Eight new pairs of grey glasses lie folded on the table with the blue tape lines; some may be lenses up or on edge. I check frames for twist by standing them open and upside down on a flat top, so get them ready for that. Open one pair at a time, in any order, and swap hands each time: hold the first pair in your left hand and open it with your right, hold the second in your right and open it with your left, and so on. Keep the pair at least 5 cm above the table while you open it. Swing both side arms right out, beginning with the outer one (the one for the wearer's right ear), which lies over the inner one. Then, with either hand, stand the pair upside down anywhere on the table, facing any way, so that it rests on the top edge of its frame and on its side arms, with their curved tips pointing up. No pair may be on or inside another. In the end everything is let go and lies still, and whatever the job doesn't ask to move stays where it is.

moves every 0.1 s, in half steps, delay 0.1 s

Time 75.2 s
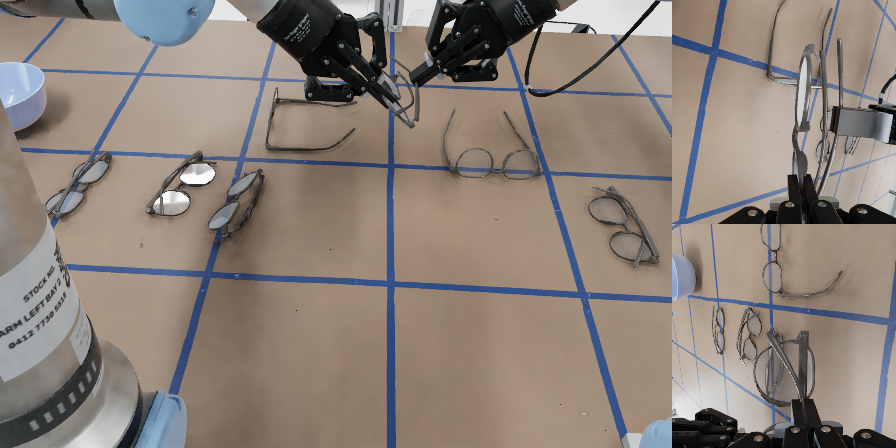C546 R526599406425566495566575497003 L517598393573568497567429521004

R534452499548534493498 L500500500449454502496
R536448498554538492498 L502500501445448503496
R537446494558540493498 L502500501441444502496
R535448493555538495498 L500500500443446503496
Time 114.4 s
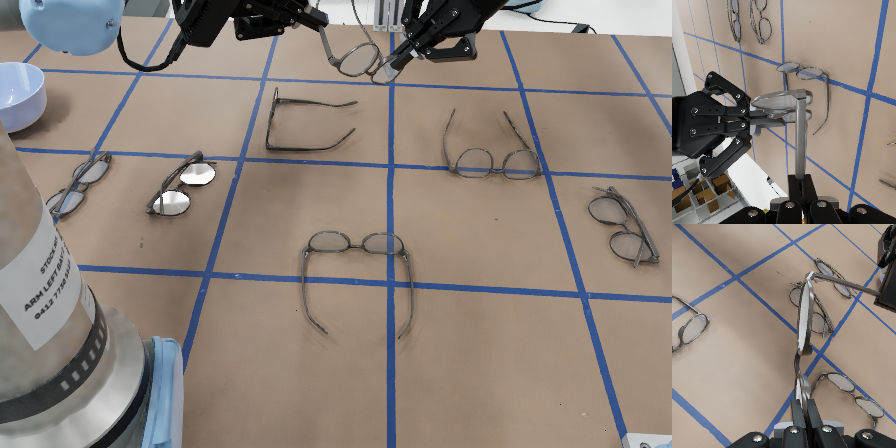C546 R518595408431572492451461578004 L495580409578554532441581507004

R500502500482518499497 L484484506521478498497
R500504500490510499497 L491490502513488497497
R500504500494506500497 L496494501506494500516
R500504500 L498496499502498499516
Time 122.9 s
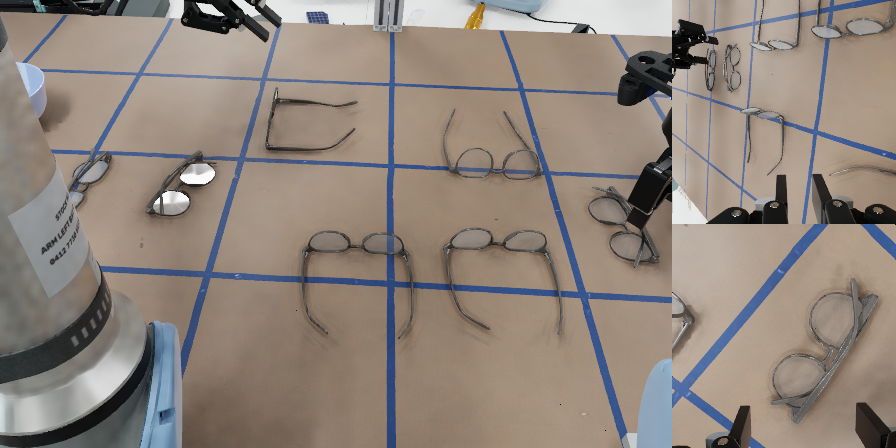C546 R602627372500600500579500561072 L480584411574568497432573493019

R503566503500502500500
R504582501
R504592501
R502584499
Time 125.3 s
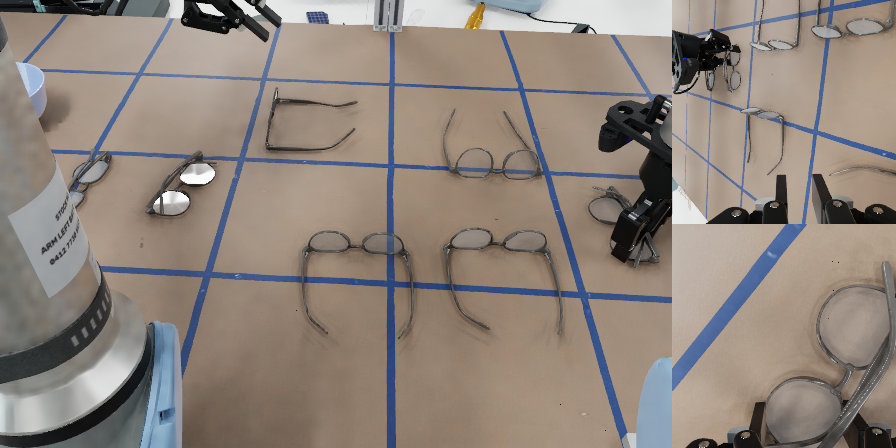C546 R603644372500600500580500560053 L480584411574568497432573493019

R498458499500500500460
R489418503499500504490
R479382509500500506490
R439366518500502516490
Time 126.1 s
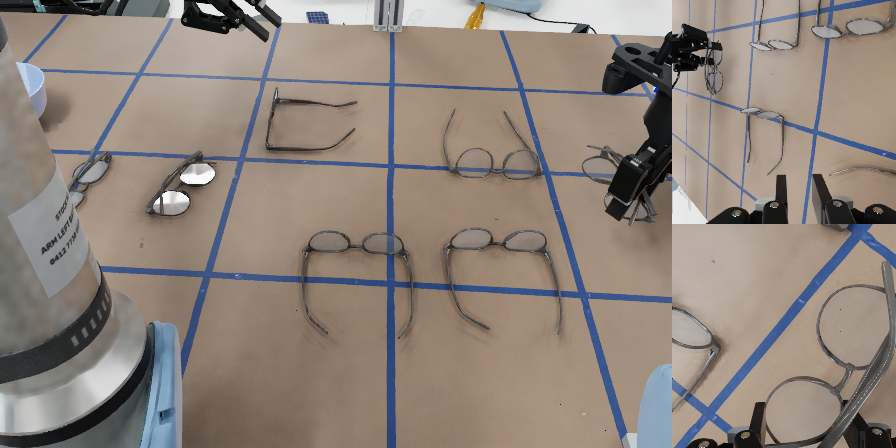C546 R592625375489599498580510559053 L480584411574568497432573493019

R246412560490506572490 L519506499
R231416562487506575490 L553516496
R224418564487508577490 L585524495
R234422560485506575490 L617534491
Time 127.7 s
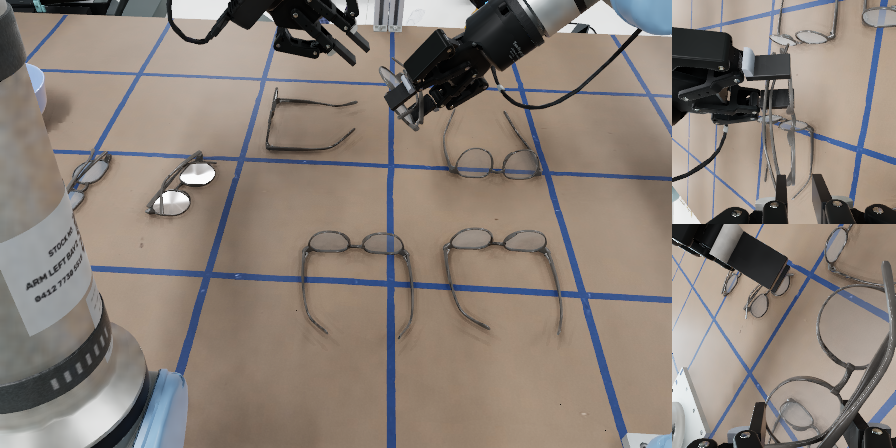C546 R519602392426567490554568549052 L509592410574568497432573494019

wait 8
L507506498
L513510497502500499500
L526520495
L537530494
L545536494
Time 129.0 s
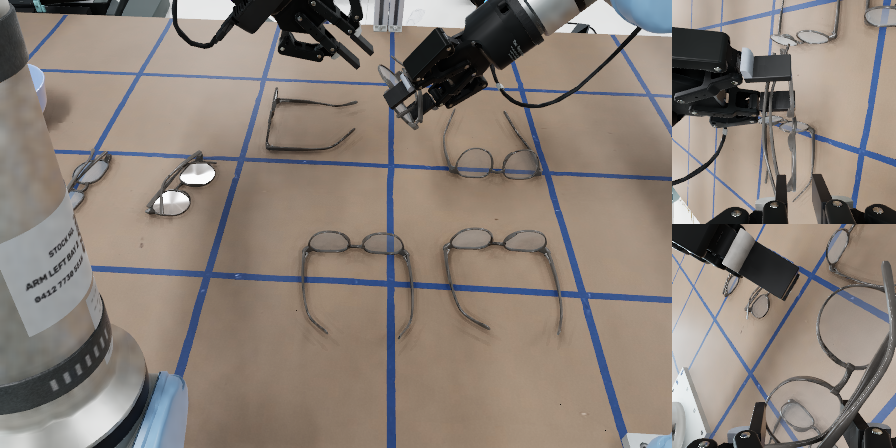C546 R519601392426566490554568550052 L510593410574567497433574494019

L549540495502500499500
L545538496
L536532498
L525522499500500500480
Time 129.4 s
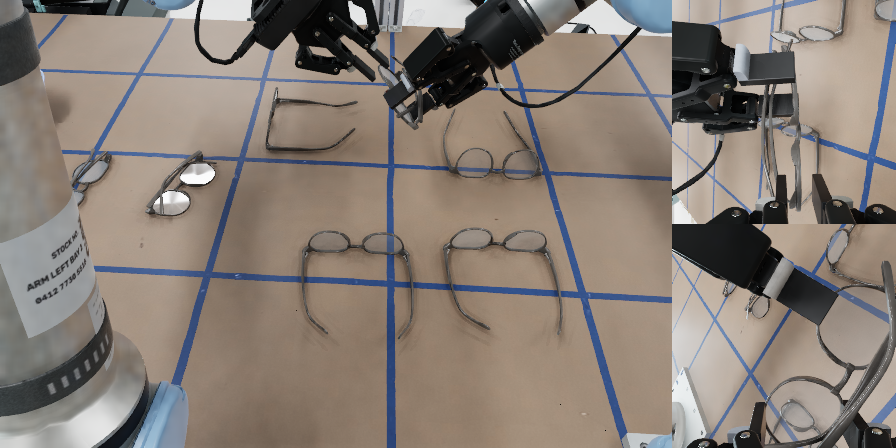C546 R519601392426566490554568550052 L516597409574567498433574494019

L515514498500500500480
L509508498500500500480
L504506499
L502504499500500500490
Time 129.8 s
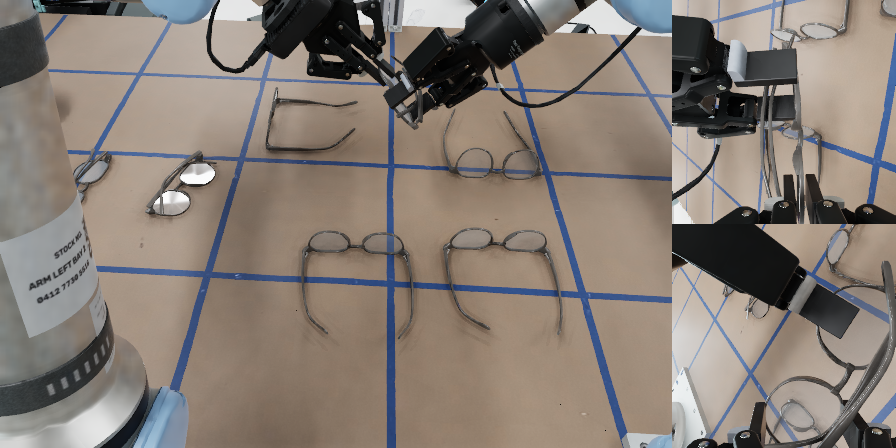C546 R519601392426566490554568550052 L518599409574567498433574495007

hold
hold
hold
R498500499500500500518
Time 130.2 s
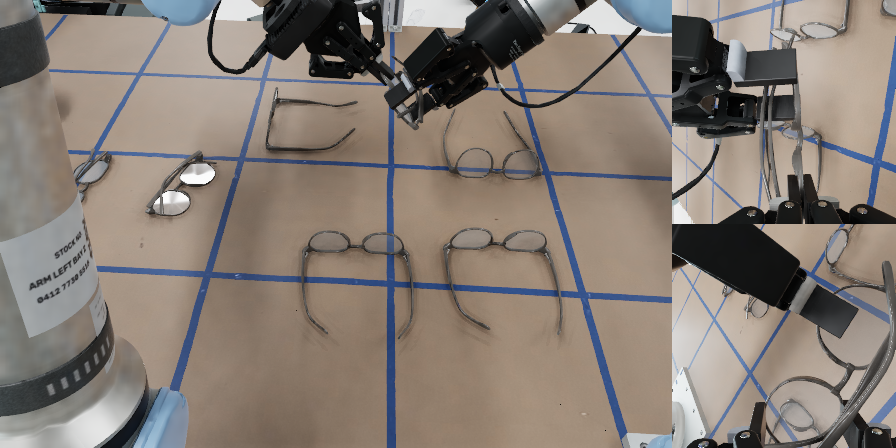C546 R519601392426567490554568550052 L518600409574567498433574495004

R500500500500500500518
R502498501500500500518
R504494501500500500518
R522480502500500500518
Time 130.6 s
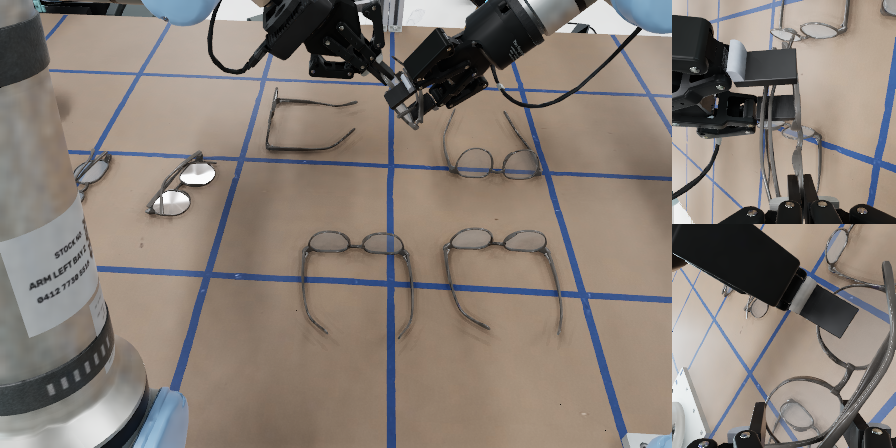C546 R519601392426567490555568550059 L518600409574567498433574495004

R538464505
R555452511498502499500
R564444516494504498500
R557456533480518497460
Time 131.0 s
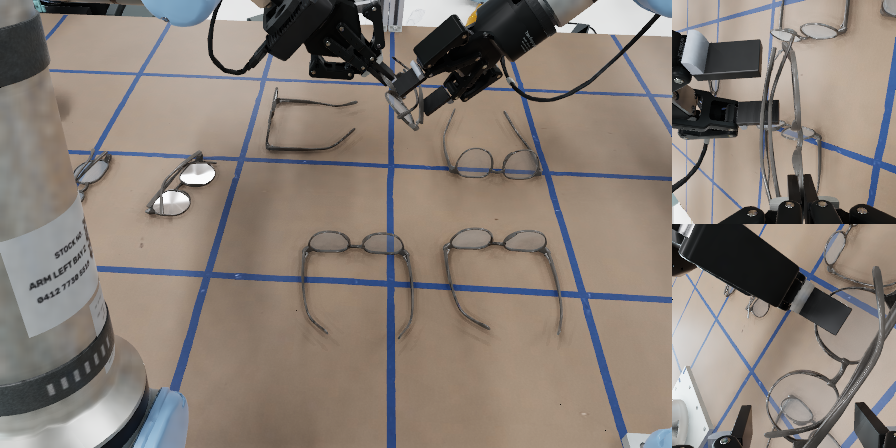C546 R523598392426567490555568549070 L518600409574567498433574495004

R547470547464532494460
R535486562450548492460
R525500574438558491490
R518508569440556491460
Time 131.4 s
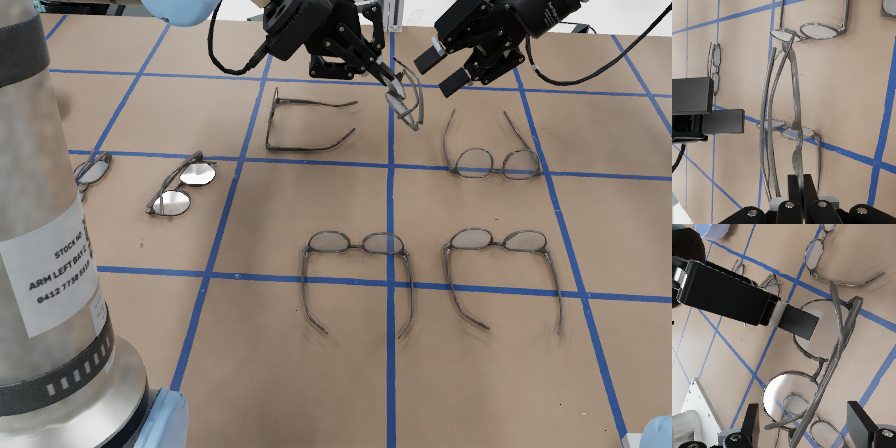C546 R529594397426567491561572534054 L518600409574567498433574495004

R513510564444552493474
R510510546460536495488
R506508529474524497490
R503506518486512498495
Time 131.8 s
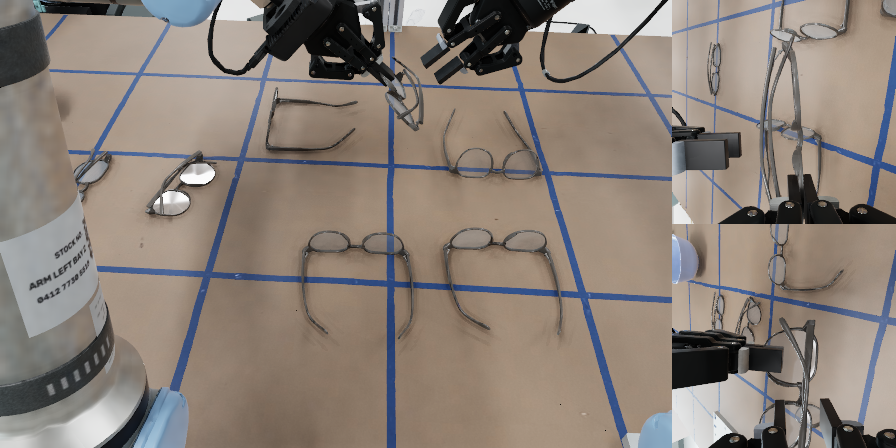C546 R530594404426567491567574503023 L518600409574567498433574495004

R504504509494506498500
R503502505
R501502502
hold
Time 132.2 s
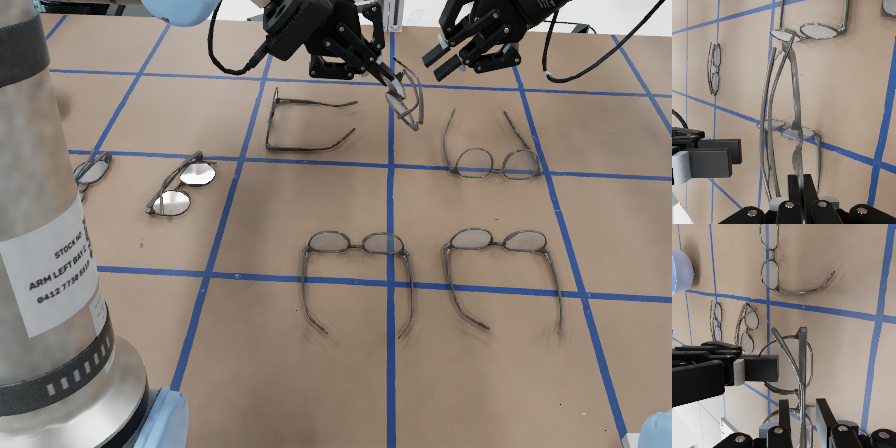C546 R531595406426567491567574498020 L518600409574567498433574495004

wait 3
R492512498499502502500
R483522495
R474530495
R467534493499502504500
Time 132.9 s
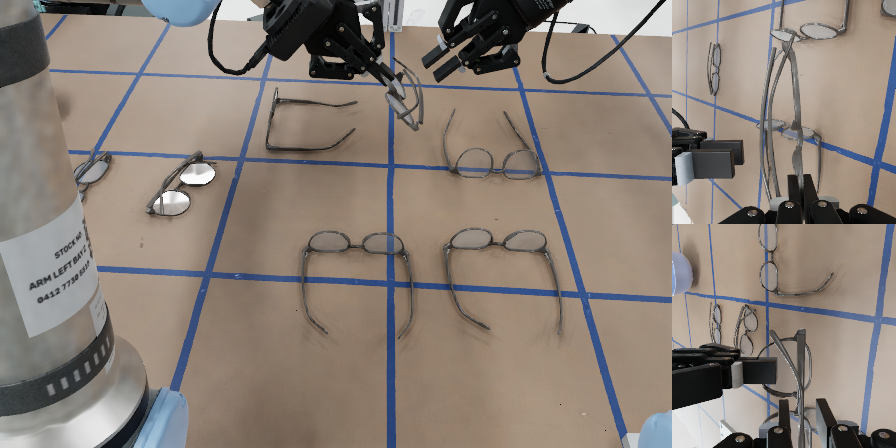C546 R530596406426567492567574497020 L518600409574567498433574495004

R473526494499502504480
R480518497499500504480
R488512497499500502480
R492506498
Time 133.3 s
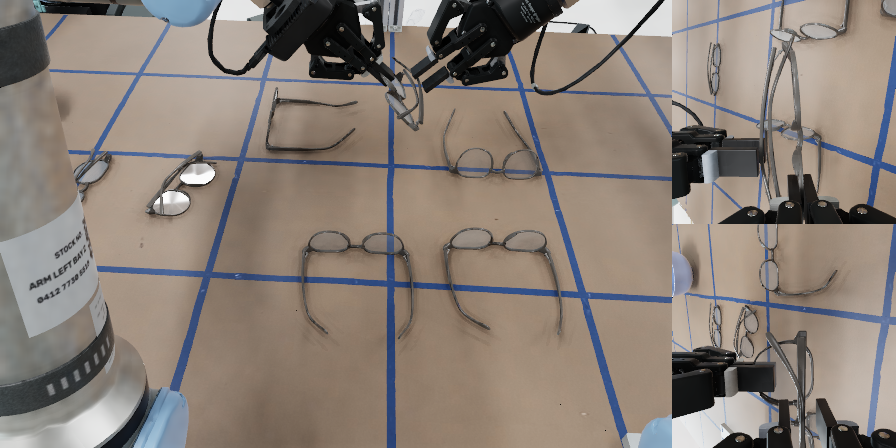C546 R527599405425566492566575497016 L518600409574567498433574495004

R501498498504504499488 L500500500496496501496
R508490500507506498500 L500498500492490500496
R522472502518514497500 L500498500479480500496
R536456504526520495500 L500498500471472500496
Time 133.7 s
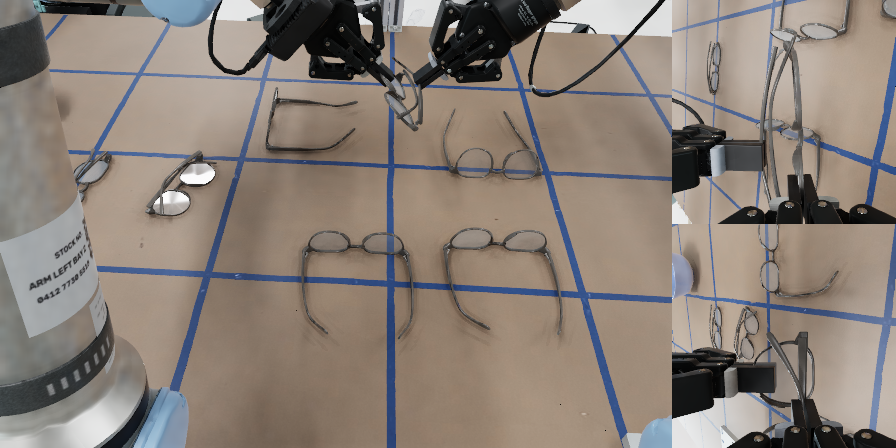C546 R527599405425566494566575497003 L518600409574567498433574492004

R550438506539528494498 L500498500460462501496
R558426508548534493498 L500498500452456501496
R563420512552538492498 L500498500446450501496
R565418514556540493498 L500498500442448500496
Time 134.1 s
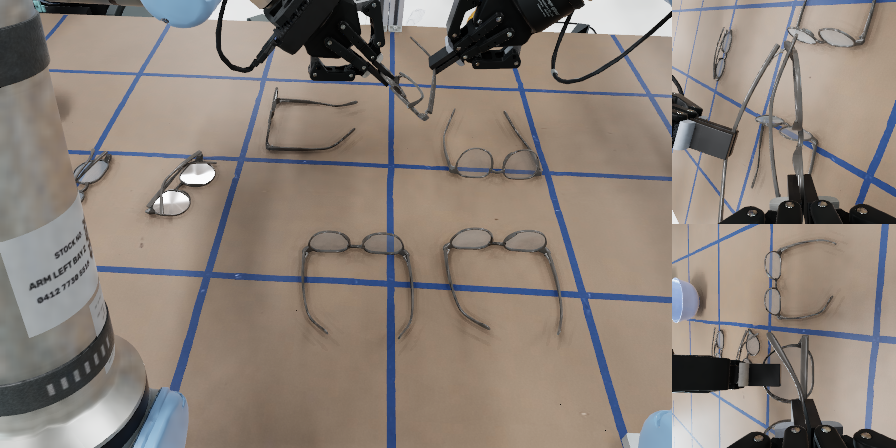C546 R532593406427568511568573501003 L518600409574567498435571472004

R560424515554538494498 L500498500444448501496
R554430513551536496498 L502498501446450501496
R542444512543528495498 L502496501456460500496
R533456509534524497498 L502496501465468500496
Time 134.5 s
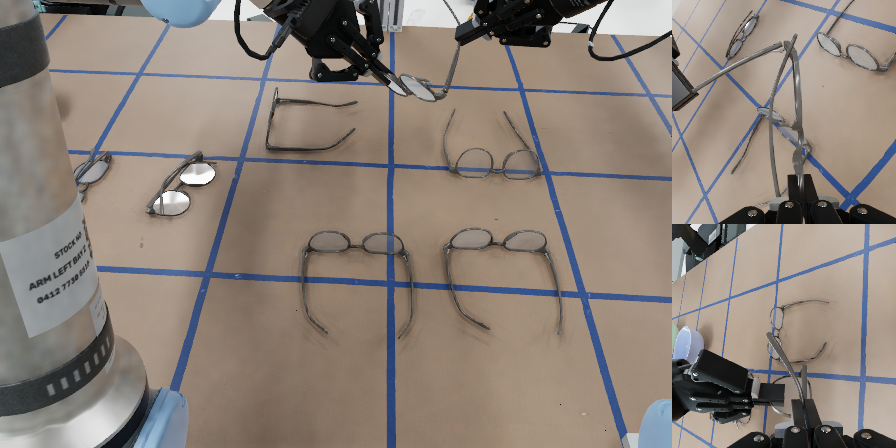C546 R539583408433564538571570506003 L518600409574567498444560443004

R522472504523516498498 L502496501477478500496
R512484501515510500498 L500496500485486500496
R506490500506504500518 L500496500492492500496
R504494499502502501518
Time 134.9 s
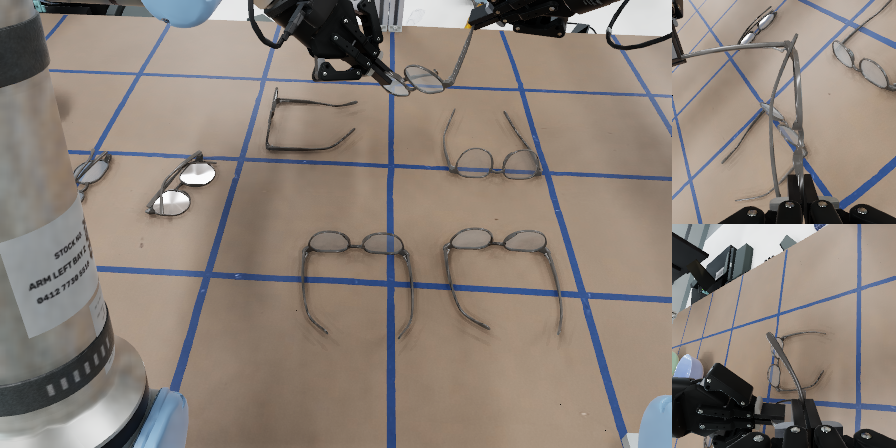C546 R542579409437560550572569509003 L518600409574567498451553431004

R506494487500500500517 L500498500504504499496
R511492476498500501518 L500498500511510499496
R524496451494498500511 L500498500525522499496
R535500429491496502500 L500498500538534498496
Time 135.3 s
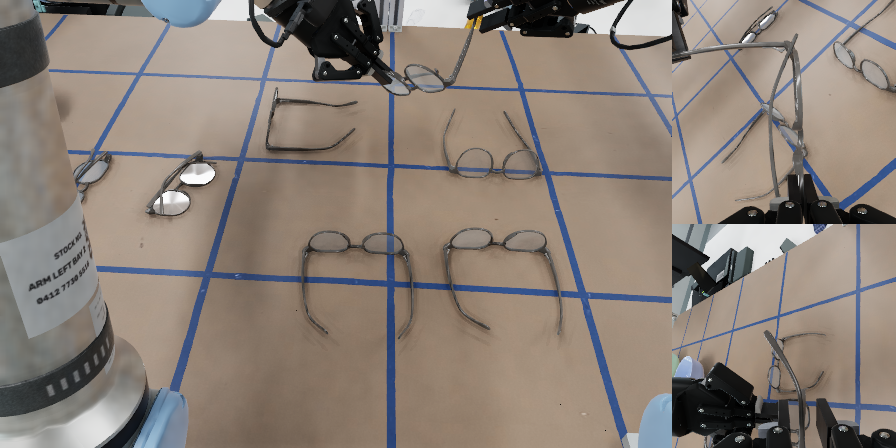C546 R543579408437560550572569508021 L518600409574567498450553431004

R538520417487496503500 L500498500552548498496
R539538411484494504500 L500498500565558498496
R516562430479490507500 L500500500575568498496
R494580448475488508500 L500500500582572498496
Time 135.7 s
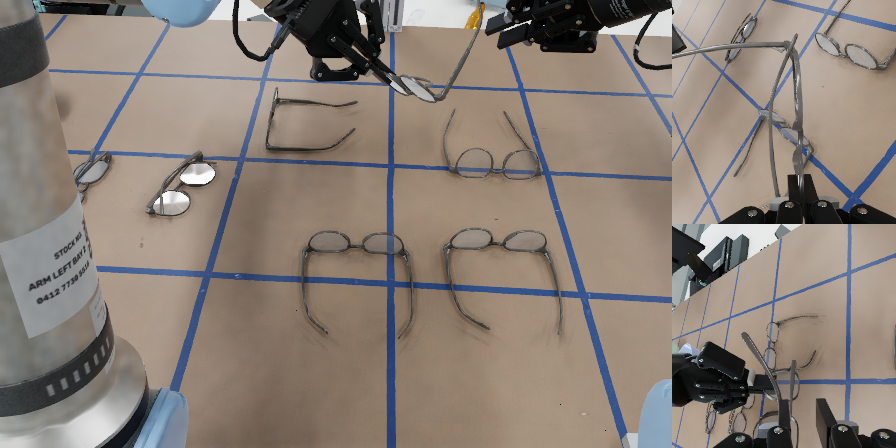C546 R547580399436561546571570506020 L518600409574567498440565453004

R453586481474486509500 L499500502584574499496
R421588507474486509500 L499500502584576499496
R394582522483490508500 L498500499577570499496
R379572532492496508500 L498500499573564500496
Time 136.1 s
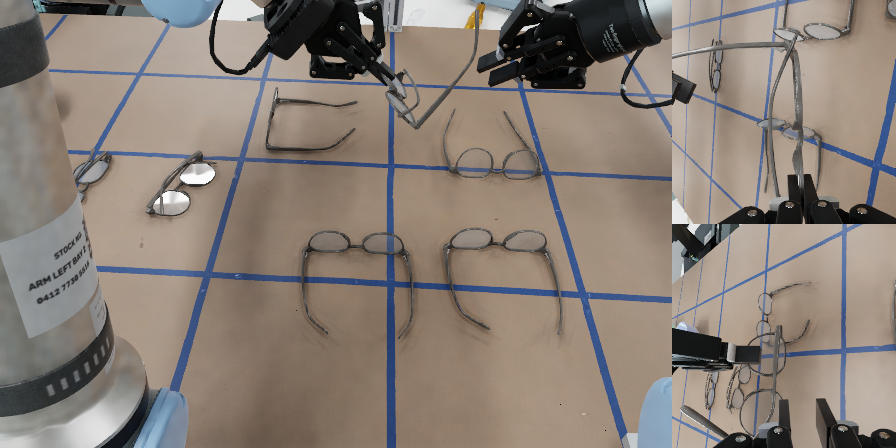C546 R544590395432563536569573503020 L518600409574567498433574497004

R389560527499502504500 L500500500558552500496
R403548519505506504500 L499500502546540498496
R432532512506506502500 L500500500530528498496
R457520506 L500500500519516499496
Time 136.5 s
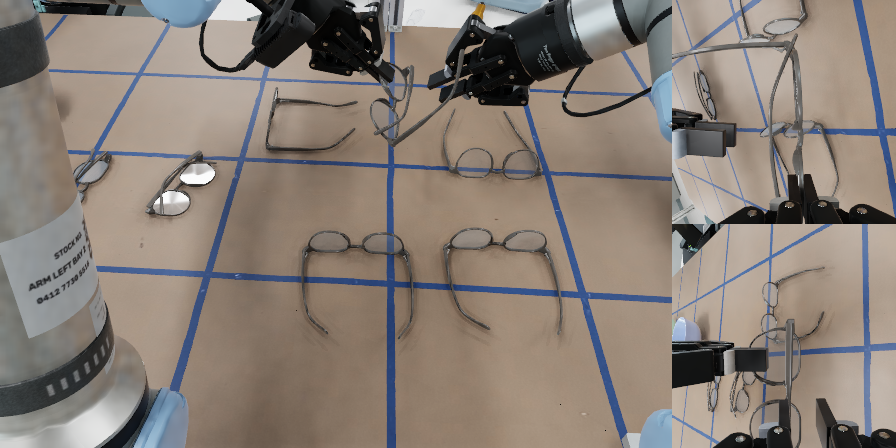C546 R531598399430563535567574501020 L518600409574567498437571532004

R477512502 L500502500509510498496
R488506499
R494504498
R496502499
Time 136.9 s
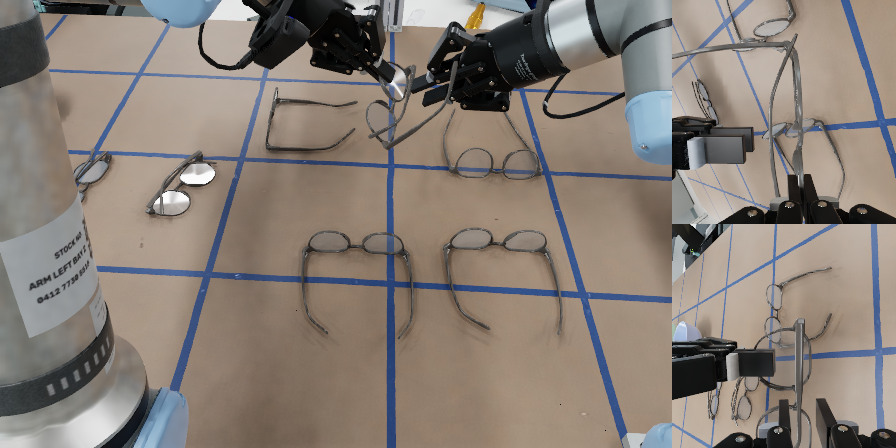C546 R527600399431562537567574502020 L518600409574567498439569539004

hold
hold
hold
hold
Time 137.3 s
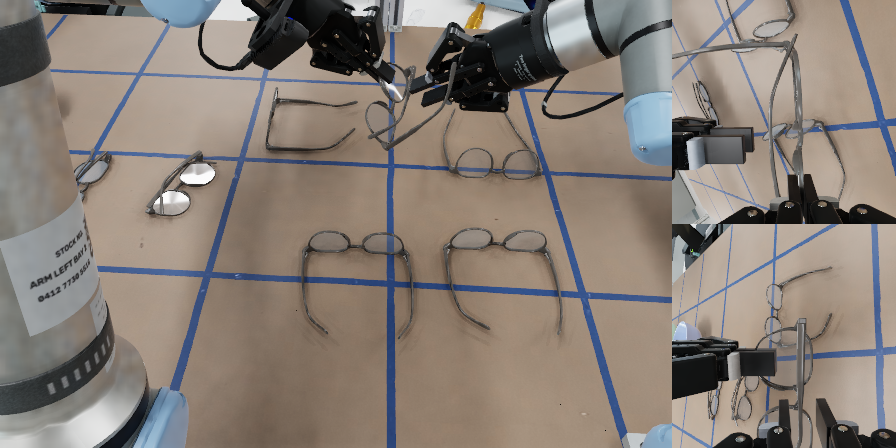C546 R526600399431562537567574502020 L518600409575567498440569540004

hold
R491510504
R481516509499504502500
R475522514
R470524517
R475520514501504502480
R483514510502502501480
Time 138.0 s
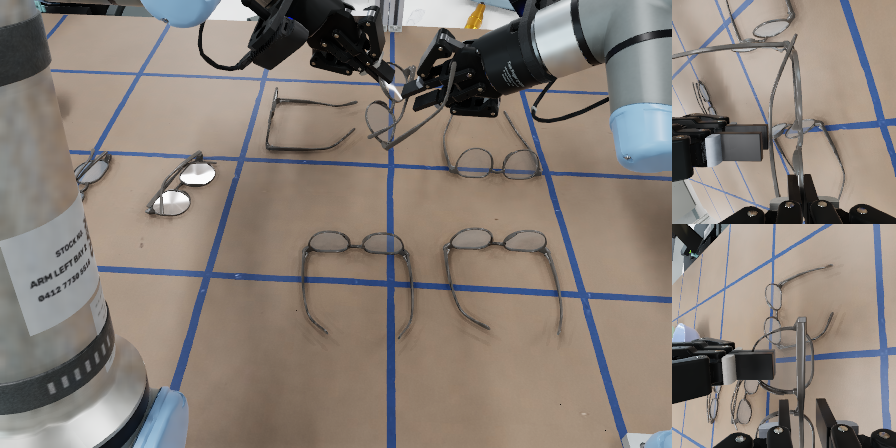C546 R524602400431561538566575500020 L518600409575567498440569539004

R490508506502502501480
R495504505
R500498500496498501488 L500500500504502501496
R504494499492494500500 L501500498508506500496
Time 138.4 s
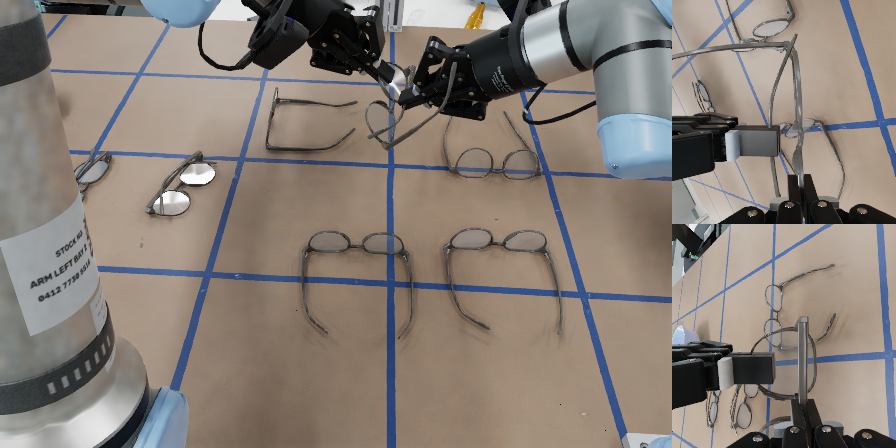C546 R522604401431561539566575500003 L518600409575567498439569539004

R510486494479484500500 L501498498516514500496
R517478492470478502500 L501498498525520501496
R524468490460468503497 L501496498534530499496
R529462487449462504497 L501498498540536499496
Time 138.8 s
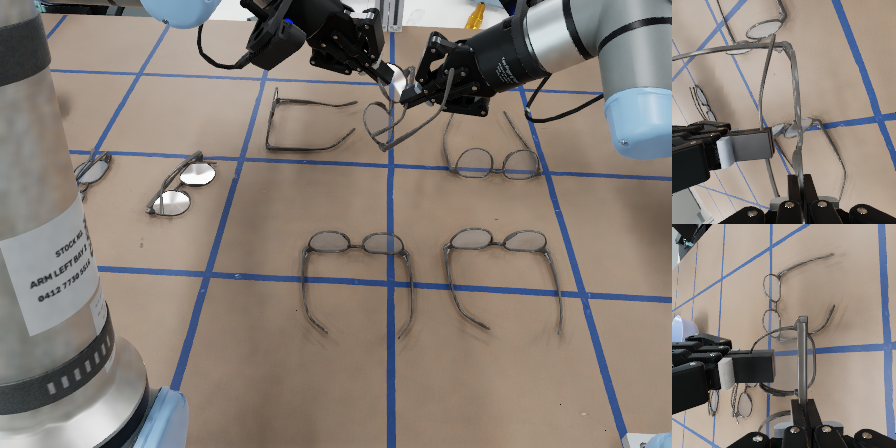C546 R523603401429564530566575498003 L518600409574567498441566546004

R533456486442456507497 L502496499546542498496
R537452487438452507497 L502498499551546498496
R538450490436448507497 L502498499552548498496
R538452492433448508497 L502498499552548498496
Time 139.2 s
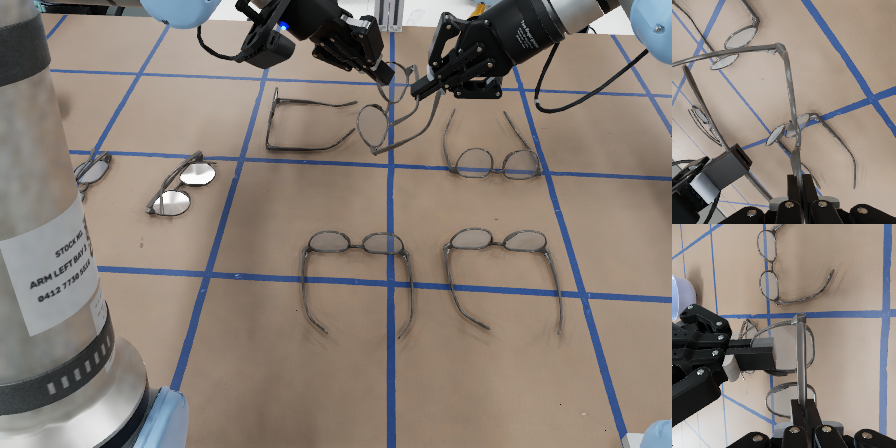C546 R526599399425566504566575493004 L518600409574567499450556566005

R535454493436448507497 L502498499548544499495
R532458497440452508497 L503498497544542498495
R525464499450460507497 L503498497536534498495
R519474499461470506497 L503498497528526497495
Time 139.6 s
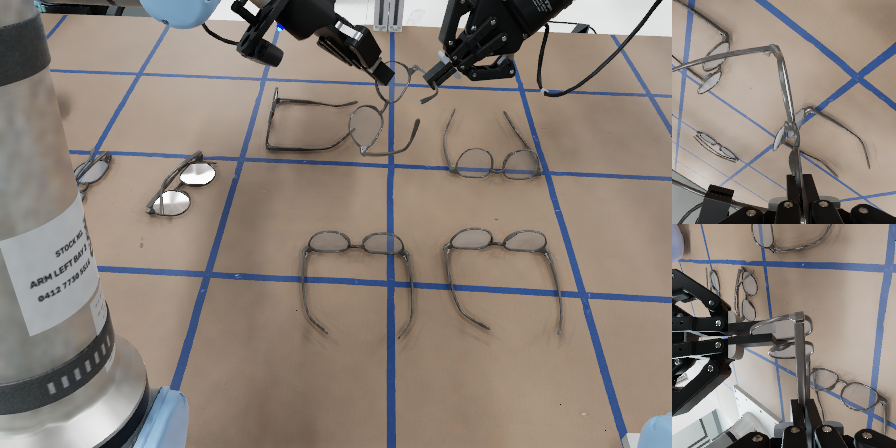C546 R530595398426561471566574487004 L518600409574567499465541584005

R512482501476480506497 L503498497519518499495
R508488502487488503497 L502498499511510499495
R503494503493494502516 L502498499506506500495
R503496503498498501516
